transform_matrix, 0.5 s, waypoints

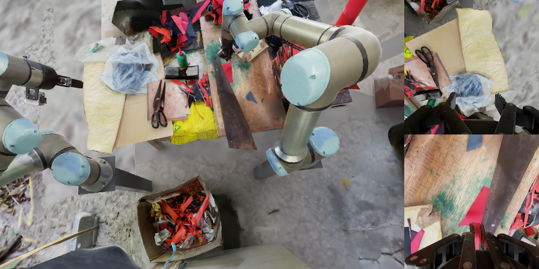R 496 -194 86, -1 -3 -100, -45 89 -2, 11. L 298 432 315, 35 -11 -93, 31 95 0, 71. Camera -164 -9 1043, 28 -2 -96, -11 -99 -1
right matrix: -0.891 -0.453 -0.009 0.496 -0.453 0.891 -0.027 -0.194 0.020 -0.020 -1.000 0.086; gripper: 0.011
left matrix: -0.884 0.310 0.349 0.298 0.288 0.951 -0.115 0.432 -0.368 -0.001 -0.930 0.315; gripper: 0.071

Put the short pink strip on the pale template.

right matrix: -0.867 -0.498 -0.026 0.619 -0.498 0.867 -0.002 -0.270 0.024 0.011 -1.000 0.061; gripper: 0.000
left matrix: -0.885 0.308 0.350 0.298 0.286 0.951 -0.115 0.433 -0.368 -0.002 -0.930 0.315; gripper: 0.072
